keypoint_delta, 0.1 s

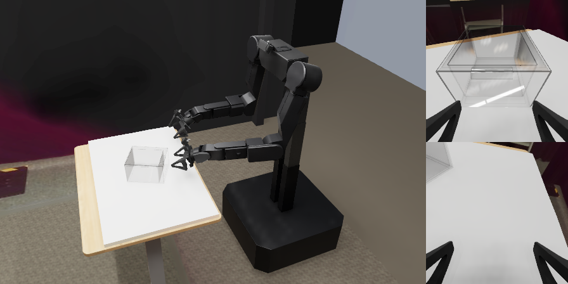R -226 1139 1774, -81 53 -24, -37 -14 92, 99. L -188 1116 1477, -95 32 6, 7 0 100, 87. Base. Camera 1208, 0 56 83, 100 0 0

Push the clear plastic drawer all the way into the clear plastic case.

R500500500500500500500500500 L526477493500498513498494486 B500500500
